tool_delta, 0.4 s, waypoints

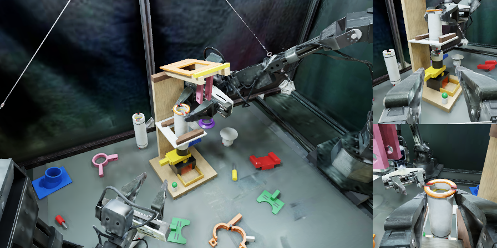R -7 408 487, -73 -1 -68, -68 0 73, 36. L -68 483 339, 37 -17 91, 92 0 -38, 45. Camera 633, 1 67 74, 100 -1 0

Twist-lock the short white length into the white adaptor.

R495500498499499500464 L500500500500500500499
